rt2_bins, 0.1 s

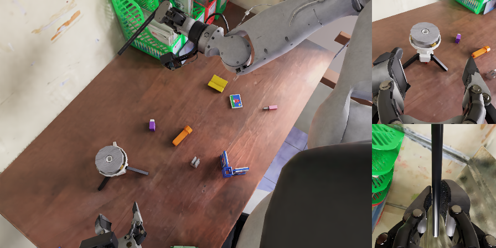R 476 -494 382, 97 -26 1, 11 45 89, 11. L 392 22 248, 58 -78 -25, -79 -61 10, 73. Camera 229 -14 903, 12 -34 -93, -94 -34 0

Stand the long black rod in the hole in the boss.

0 130 134 141 136 119 131 255 128 128 128 128 128 128 98
